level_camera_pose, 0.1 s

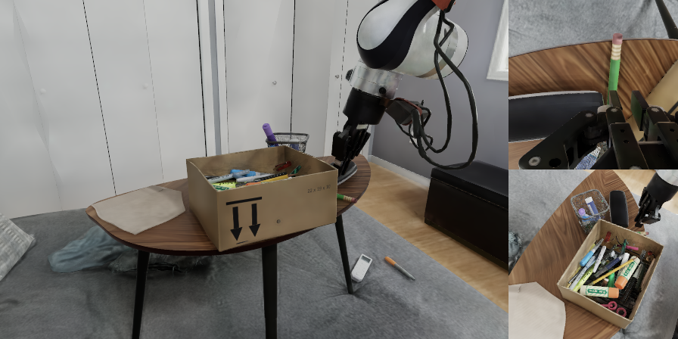R 174 242 706, -30 95 8, -62 -12 -77, 18. Camera 309, -1 32 95, 100 4 0
R544561426470595508438488423018

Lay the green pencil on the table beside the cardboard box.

R546542425473596507438488423025
